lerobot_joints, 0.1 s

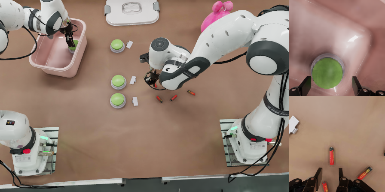R joints 41 15 14 -137 -10 152 44, 276 -108 58, 0 0 -100, 35 -94 0, 31. L joints -9 24 -8 -122 7 150 -123, 570 355 69, 7 -1 -100, 98 18 6, 76. Camera -272 -23 1195, 39 -1 -92, -5 -100 -1
{"right_j1.pos": 41.5, "right_j2.pos": 15.1, "right_j3.pos": 13.7, "right_j4.pos": -136.7, "right_j5.pos": -10.4, "right_j6.pos": 151.9, "right_j7.pos": 43.7, "right_grip.pos": 37, "left_j1.pos": -9.1, "left_j2.pos": 23.6, "left_j3.pos": -8.1, "left_j4.pos": -121.9, "left_j5.pos": 6.6, "left_j6.pos": 150.4, "left_j7.pos": -123.0, "left_grip.pos": 90}

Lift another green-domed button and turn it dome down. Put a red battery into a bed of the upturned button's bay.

{"right_j1.pos": 41.5, "right_j2.pos": 15.1, "right_j3.pos": 13.7, "right_j4.pos": -136.7, "right_j5.pos": -10.4, "right_j6.pos": 151.9, "right_j7.pos": 43.7, "right_grip.pos": 37, "left_j1.pos": -8.1, "left_j2.pos": 14.7, "left_j3.pos": -9.7, "left_j4.pos": -122.0, "left_j5.pos": 3.0, "left_j6.pos": 140.9, "left_j7.pos": -120.8, "left_grip.pos": 90}
